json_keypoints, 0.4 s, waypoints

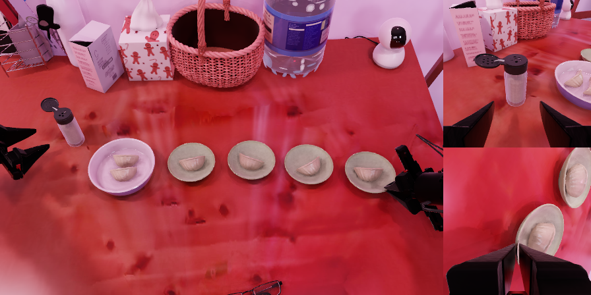R 438 -299 26, 48 40 -78, 61 49 62, 5. L 499 420 67, 68 -64 -35, -68 -73 0, 57. Camera 8 -18 708, 60 6 -79, 6 -100 -3
{"right": {"points": [380.0, -346.5, 119.7, 430.3, -304.9, 18.2, 445.2, -292.8, 33.6]}, "left": {"points": [417.0, 496.5, 109.7, 472.9, 391.8, 67.4, 525.1, 447.9, 67.1]}}

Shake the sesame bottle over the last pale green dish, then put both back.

{"right": {"points": [379.7, -346.5, 117.4, 430.6, -305.1, 16.5, 442.9, -295.2, 28.7]}, "left": {"points": [415.7, 495.4, 110.4, 470.4, 389.5, 68.7, 524.0, 446.4, 68.0]}}
